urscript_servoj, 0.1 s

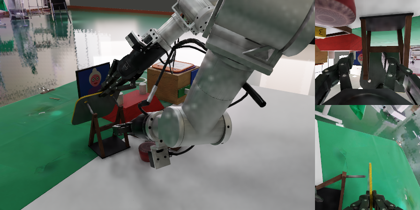R joints 50 -11 -156 65 -4 -47 80, 496 225 179, 61 42 -67, 79 -26 56, 5. L joints -20 -45 152 -54 -38 -42 80, 412 226 89, 81 -42 -41, 46 89 0, 57. Camera -96 820 501, 50 -76 -40, -84 -55 0
servoj([0.8655, -0.1855, -2.7148, 1.1270, -0.0621, -0.8234, 1.4034]) # right
rq_move(244) # right
servoj([-0.3477, -0.7805, 2.6524, -0.9352, -0.6583, -0.7282, 1.3988]) # left
rq_move(132) # left

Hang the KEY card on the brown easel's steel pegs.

servoj([0.8509, -0.1801, -2.7445, 1.1338, -0.0794, -0.8250, 1.4407]) # right
rq_move(255) # right
rq_move(131) # left
